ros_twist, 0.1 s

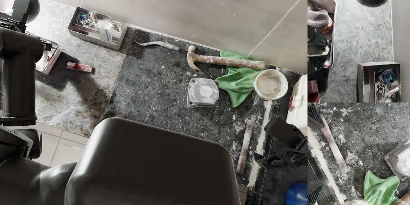R 270 -321 128, 18 21 -96, 92 -38 9, 98. L 370 512 68, 33 0 -94, -4 -100 -1, 18. Camera 107 1 977, 20 7 -98, 32 -95 0

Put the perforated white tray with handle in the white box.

right_twist: {linear: {x: 0.000, y: 0.000, z: 0.000}, angular: {x: 0.00, y: 0.00, z: 0.00}}
right_gripper: {position: 0.100}
left_twist: {linear: {x: -0.002, y: 0.004, z: -0.019}, angular: {x: 0.00, y: 0.00, z: 0.00}}
left_gripper: {position: 0.000}
